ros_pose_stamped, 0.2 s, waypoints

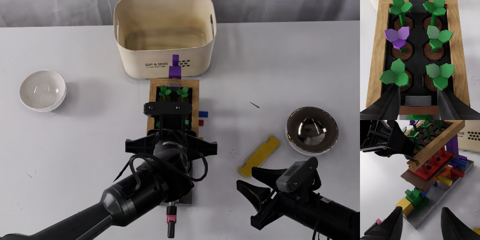R 252 -144 208, 58 69 -43, 64 -71 -29, 39. L 349 -1 203, 63 -3 -77, -6 -100 -1, 37. Camera -3 -4 968, 45 -1 -89, -3 -100 0
right_pose: {position: {x: 0.2524, y: -0.1438, z: 0.2084}, orientation: {x: -0.813, y: -0.230, z: -0.441, w: 0.302}}
right_gripper: {position: 0.0389}
left_pose: {position: {x: 0.3491, y: -0.0010, z: 0.2025}, orientation: {x: 0.941, y: -0.031, z: 0.337, w: 0.006}}
left_gripper: {position: 0.0373}

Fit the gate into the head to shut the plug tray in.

right_pose: {position: {x: 0.2497, y: -0.1475, z: 0.1993}, orientation: {x: -0.820, y: -0.284, z: -0.418, w: 0.268}}
right_gripper: {position: 0.0460}
left_pose: {position: {x: 0.3324, y: 0.0006, z: 0.2185}, orientation: {x: 0.940, y: -0.030, z: 0.340, w: 0.005}}
left_gripper: {position: 0.0374}
